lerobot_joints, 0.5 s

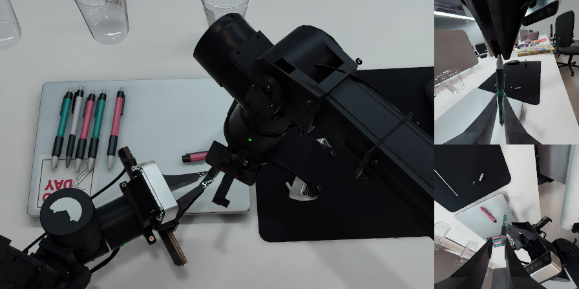R joints 42 112 116 -78 -5 157, 310 -1 174, 9 24 -97, -91 41 2, 22. L joints -28 105 23 78 34 16, 309 36 104, 48 -88 -6, -87 -46 -20, 9. Camera -3 4 849, 44 1 -90, -1 -100 -2
{"right_j1.pos": 41.9, "right_j2.pos": 112.5, "right_j3.pos": 115.8, "right_j4.pos": -77.8, "right_j5.pos": -5.4, "right_j6.pos": 157.5, "right_grip.pos": 25, "left_j1.pos": -27.6, "left_j2.pos": 104.9, "left_j3.pos": 23.2, "left_j4.pos": 78.4, "left_j5.pos": 34.1, "left_j6.pos": 16.1, "left_grip.pos": 10}

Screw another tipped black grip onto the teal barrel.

{"right_j1.pos": 29.5, "right_j2.pos": 108.3, "right_j3.pos": 99.2, "right_j4.pos": -75.8, "right_j5.pos": -0.5, "right_j6.pos": 173.4, "right_grip.pos": 19, "left_j1.pos": -25.2, "left_j2.pos": 85.9, "left_j3.pos": 43.8, "left_j4.pos": 6.5, "left_j5.pos": 23.9, "left_j6.pos": 66.6, "left_grip.pos": 0}
